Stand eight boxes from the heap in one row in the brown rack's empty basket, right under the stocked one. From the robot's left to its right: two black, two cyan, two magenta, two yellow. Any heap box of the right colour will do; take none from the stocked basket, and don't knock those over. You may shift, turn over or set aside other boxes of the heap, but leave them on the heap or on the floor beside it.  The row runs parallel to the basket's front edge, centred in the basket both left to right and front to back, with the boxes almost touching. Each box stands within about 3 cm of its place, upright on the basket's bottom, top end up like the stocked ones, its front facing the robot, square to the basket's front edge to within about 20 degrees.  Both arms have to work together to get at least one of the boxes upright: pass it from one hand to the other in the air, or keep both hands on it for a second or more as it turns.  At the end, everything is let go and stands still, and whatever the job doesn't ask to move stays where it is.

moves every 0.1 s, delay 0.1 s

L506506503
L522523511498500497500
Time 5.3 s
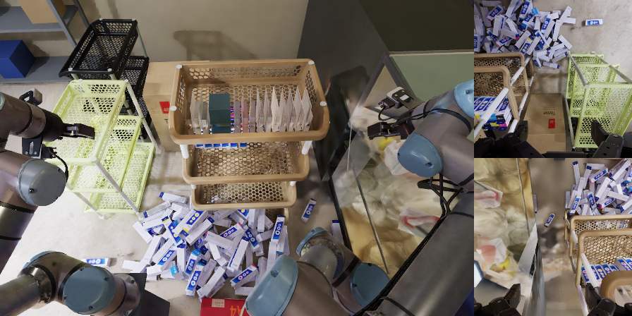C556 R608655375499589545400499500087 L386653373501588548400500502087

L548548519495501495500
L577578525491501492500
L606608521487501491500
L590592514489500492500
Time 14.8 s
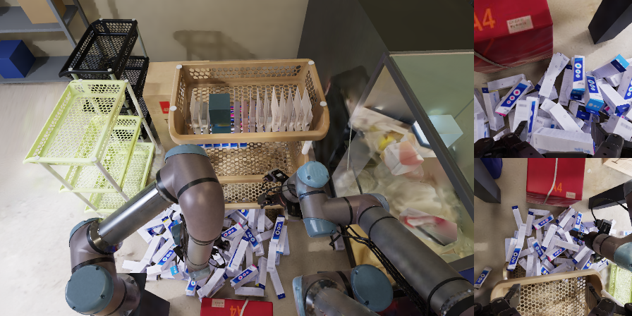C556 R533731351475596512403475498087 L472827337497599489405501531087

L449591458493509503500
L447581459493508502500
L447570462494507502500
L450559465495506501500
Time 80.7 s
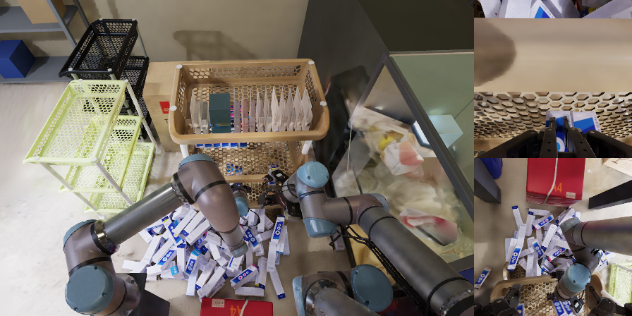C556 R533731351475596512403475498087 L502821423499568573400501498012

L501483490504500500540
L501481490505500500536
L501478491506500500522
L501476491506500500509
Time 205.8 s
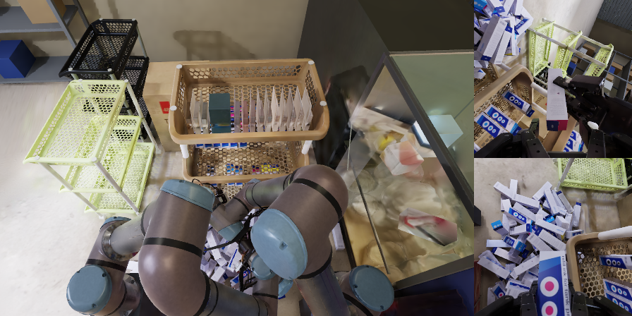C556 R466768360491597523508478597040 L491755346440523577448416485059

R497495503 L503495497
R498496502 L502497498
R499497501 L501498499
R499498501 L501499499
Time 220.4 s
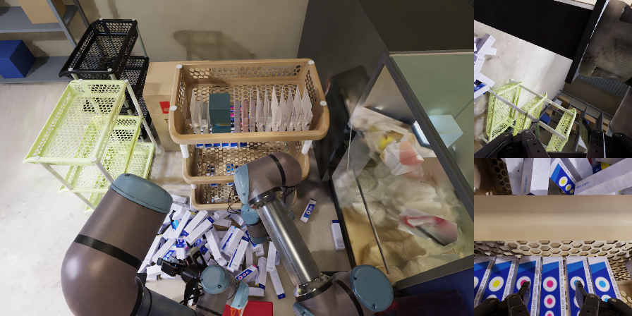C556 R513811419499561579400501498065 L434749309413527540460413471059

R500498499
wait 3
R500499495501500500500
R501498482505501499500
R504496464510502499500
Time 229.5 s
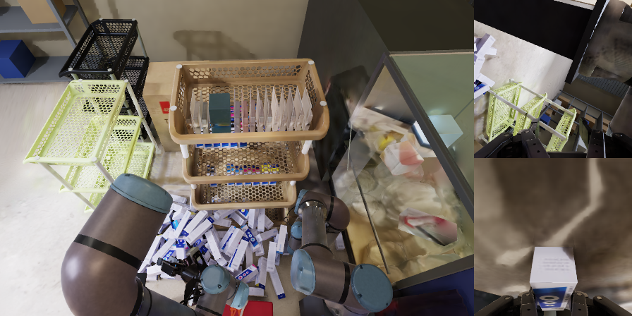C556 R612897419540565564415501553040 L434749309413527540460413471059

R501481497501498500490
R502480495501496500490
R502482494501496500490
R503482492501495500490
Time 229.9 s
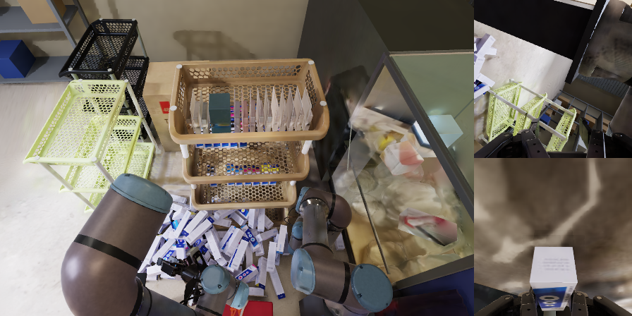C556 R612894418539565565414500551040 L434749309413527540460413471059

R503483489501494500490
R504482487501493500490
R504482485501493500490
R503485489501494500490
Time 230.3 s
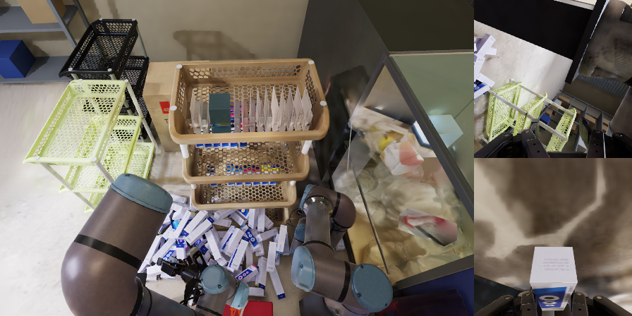C556 R613890415536565567412500547040 L434749309413527540460413471059

R502489492501496500490
R501492496
R501495499
R501496500
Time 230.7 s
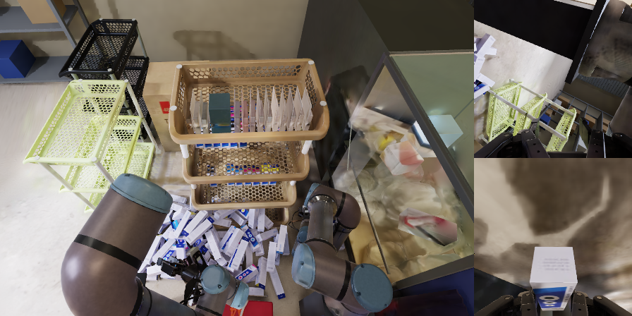C556 R613887413533565569410500544040 L434749309413527540460413471059

R501497501
R501498501
R500498501
R500498501
R500498501
R500498501
R500498501
R500498501
R500498501
hold
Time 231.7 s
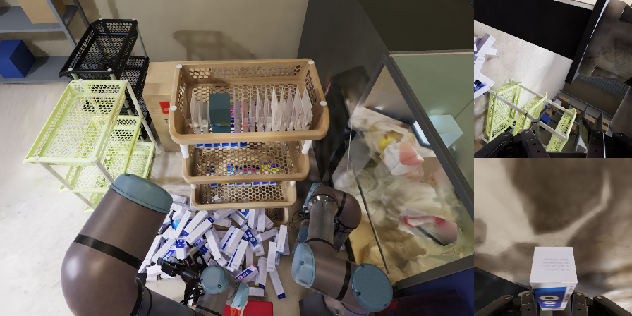C556 R613887413533565569410500543040 L434749309413527540460413471059

hold
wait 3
R494498496500499499490
R480489486501497494490
R460476471503495489490
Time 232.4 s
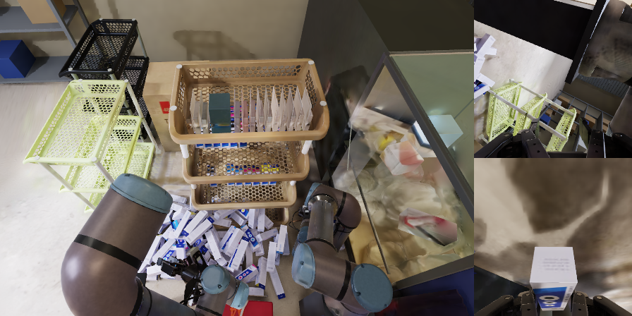C556 R613886413533564569410500543040 L434749309413527540460413471059

R441459452505492483490
R429444433508491479490
R426433419510490477490
R444445433508493482490
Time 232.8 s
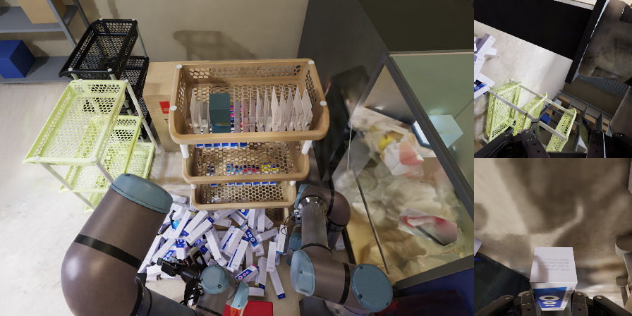C556 R600877404537557573408510538040 L434749309413527540460413471059

R452443431509493483490
R463447436509494486490
R472455446508495489490
R482467460506497492490
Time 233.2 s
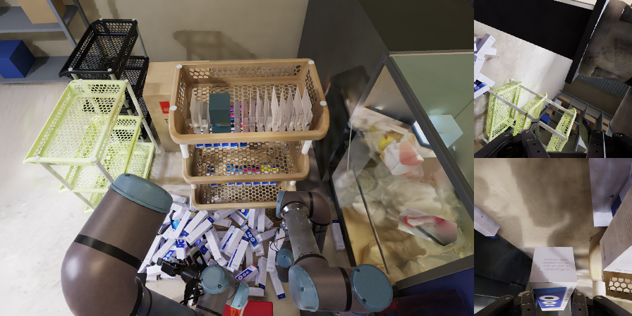C556 R587863388540546579408521534040 L434749309413527540460413471059

R490480475503498495490
R495490486502499497490
R498496492
R499499496
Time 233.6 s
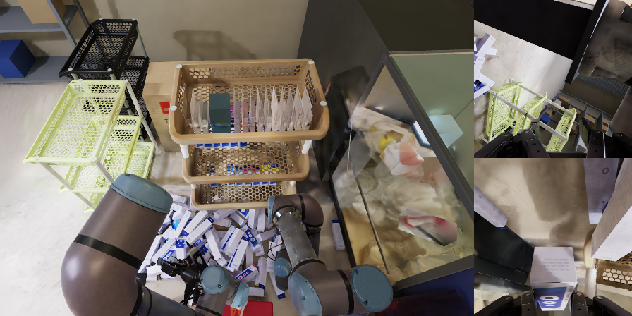C556 R583857381540541582409525533040 L434749309413527540460413471059

R500500497
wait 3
R492498499499498500490
R470490500497491499490
R438478497494481498490
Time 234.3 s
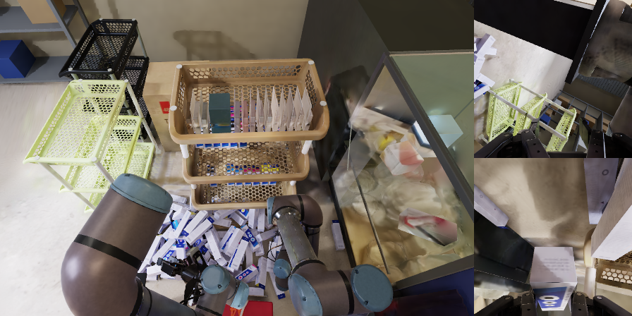C556 R582856380540540582409525532040 L434749309413527540460413471059

R403464491492469497490
R372451478490459496490
R393459478492466497490
R382452462491461495490
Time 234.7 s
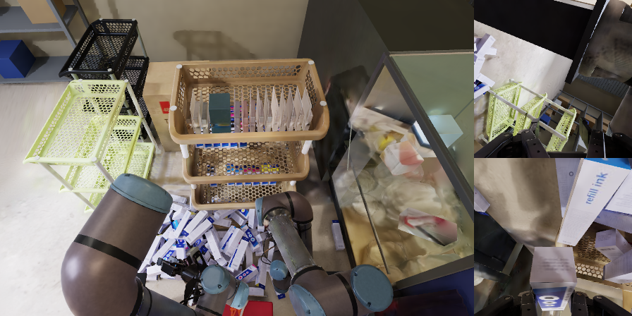C556 R563849379522545587405528510040 L434749309413527540460413471059

R380448446491459495490
R406458453493467495490
R407456442493466495490
R419459439494469495490
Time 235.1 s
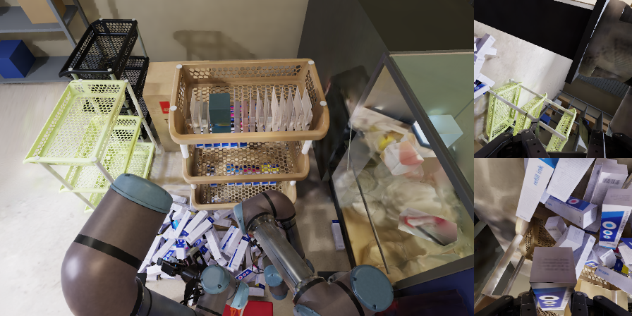C556 R535838370497550586408531478040 L434749309413527540460413471059

R434465446496474496490
R454475459497482497490
R472485474498489498490
R485492486499494499490
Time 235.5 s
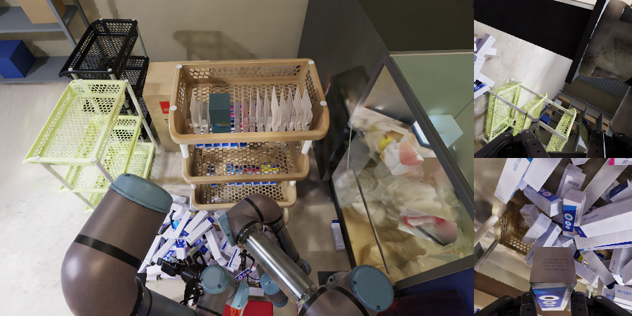C556 R519829358480554582416533457040 L434749309413527540460413471059

R493496493499497500490
R496498497
R498499499
hold
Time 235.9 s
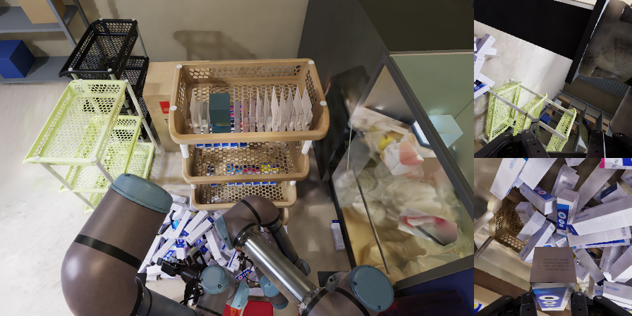C556 R516828356477555580418533454040 L434749309413527540460413471059

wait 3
R496498501500499501490
R486494502500496503490
R471487503500492507490
R453478503500486512490
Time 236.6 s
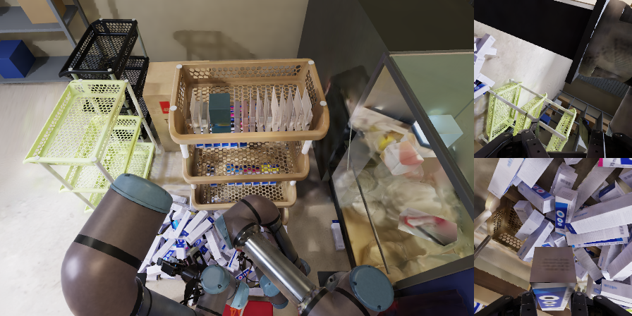C556 R514828356475555580418532453040 L434749309413527540460413471059

R436467502500480517490
R423455500501475520490
R415443496502471523490
R412432491504467524490
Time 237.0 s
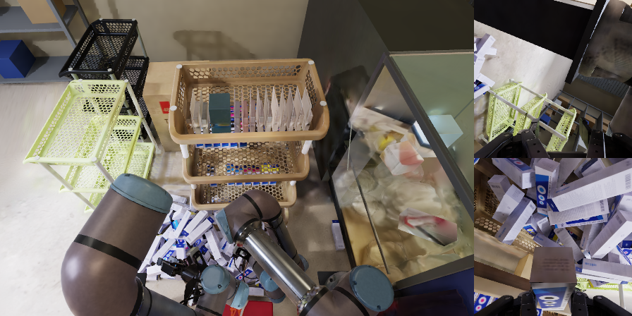C556 R501821357457550575422522441040 L434749309413527540460413471059

R414423485506465524490
R421419478508464523490
R430418473509464521490
R442422470510466519490
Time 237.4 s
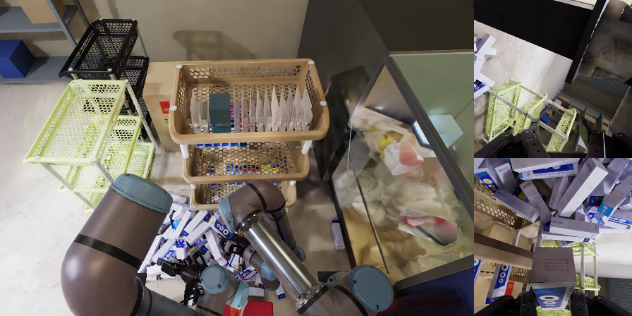C556 R479803355429536561439511422040 L434749309413527540460413471059

R454430470510470516490
R466442472509475513490
R478458478507481509490
R487473485505488506490
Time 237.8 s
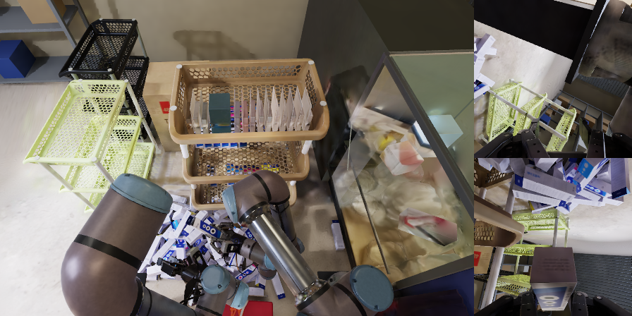C556 R467786348412520542459511409040 L434749309413527540460413471059

R493485491503493503490
R496492496502497502490
R498496498
R499498500
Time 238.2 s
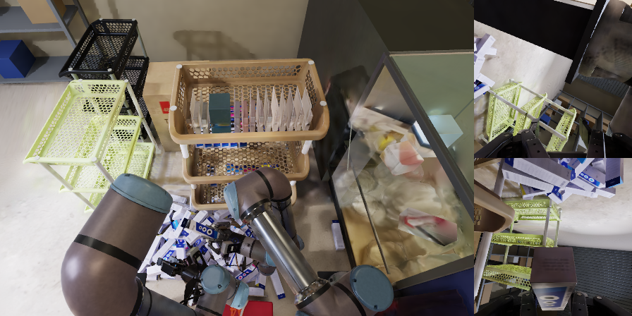C556 R464781345408515536466513407040 L434749309413527540460413471059

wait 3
L500502500500499498500
L502507503501497493500
L505515506502493485500
L510524511504488476500
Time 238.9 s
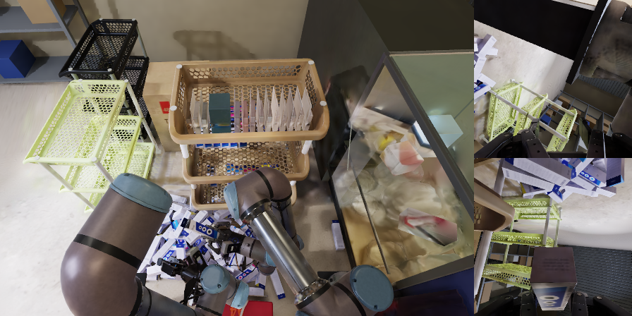C556 R464781346408515536466513407040 L435750309413529540458414470059

L516531517506483467500
L524536523509477459500
L531536529512472453500
L538532536515467448500
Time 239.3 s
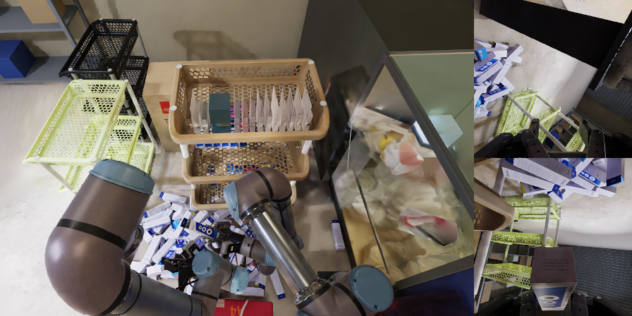C556 R464781346408515536466513407040 L438757313418549530443428461059

L543524544517463446500
L545513551519460445500
L544502557520458446500
L541491561520458448500
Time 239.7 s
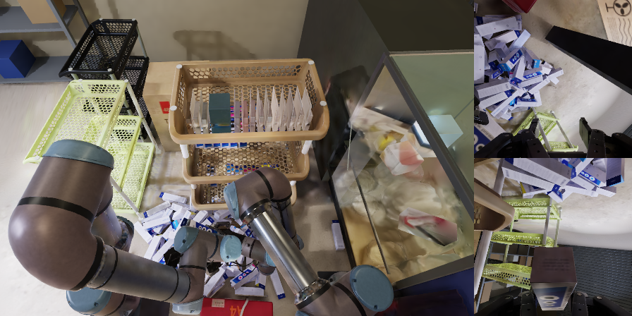C556 R464781346408515536466513407040 L448764322440579517433463436059

L535483562519460453500
L527478559517464459500
L519476551515470466500
L512480539511478475500
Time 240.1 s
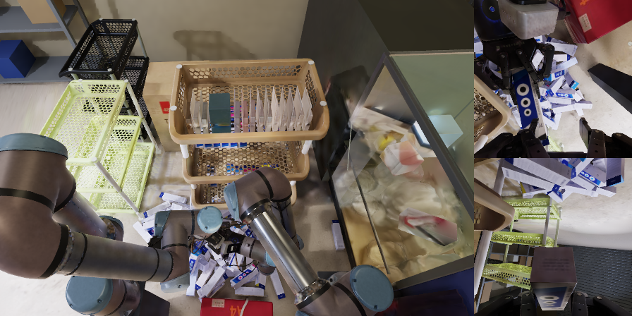C556 R464781346408515536466513407040 L458761336471595515450498413059

L507485526507485484500
L503491515504491491500
L501495508502495495500
L500498504501498498500
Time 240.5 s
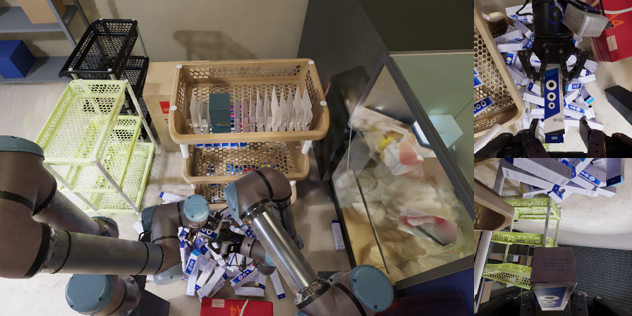C556 R464781346408515536466513407040 L460757343485597518465511407059

L500499502
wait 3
L499506502
L499511503
L498517504501500500500
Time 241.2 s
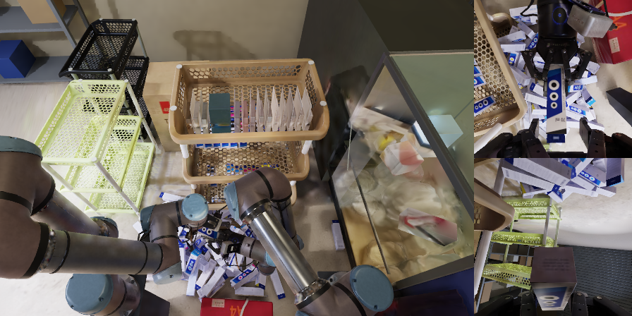C556 R464781346408515536466513407040 L460757344486597518466512407059

L497521504
L497523504502500501500
L497524505
L497525505
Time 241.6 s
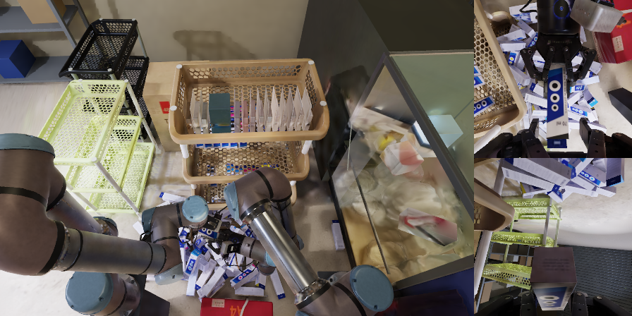C556 R464781346408515536466513407040 L460762345486597519466513407059

L498520504
L497520504501500501500
L497521504
L496522504
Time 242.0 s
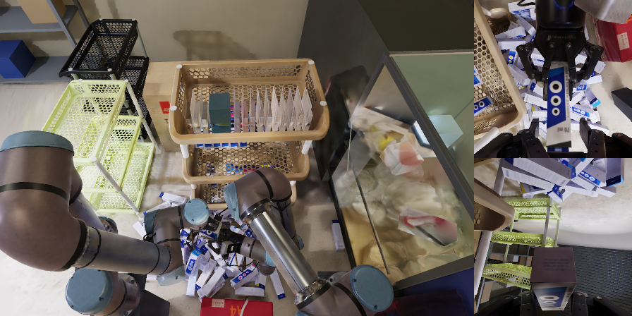C556 R464781346408515536466513407040 L460767346485597520466514407059

L496523505
L496524505
L496519504
L497517503
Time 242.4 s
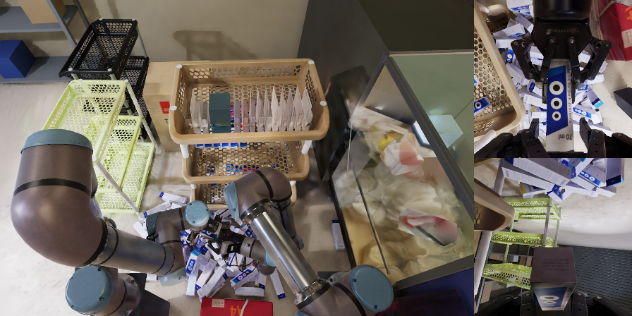C556 R464781346408515536466513407040 L459772347485597521466514407059

L497515503
L497512502501500500460
L498509502501500500460
L498506501500500500460
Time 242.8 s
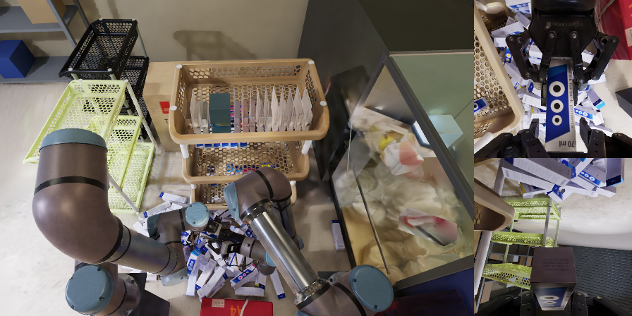C556 R464781346408515536466513407040 L458776348485597521466515407059

L499504500
L499502500500500501460
L499501500500500501460
L499501500500500501460
